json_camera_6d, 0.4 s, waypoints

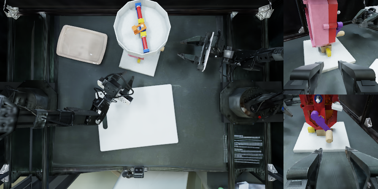R 165 -191 612, -95 -24 20, 25 -97 3, 41. L -56 -80 625, 54 -75 38, 82 57 -2, 29. Camera 701, 1 -3 -100
{"right": {"position": [0.165, -0.191, 0.612], "rotation": [-0.184, -0.079, -0.980, 0.251, -0.967, 0.031], "gripper": 0.041}, "left": {"position": [-0.056, -0.080, 0.625], "rotation": [0.202, -0.323, -0.925, 0.819, 0.573, -0.021], "gripper": 0.029}}

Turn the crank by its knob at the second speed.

{"done": true}
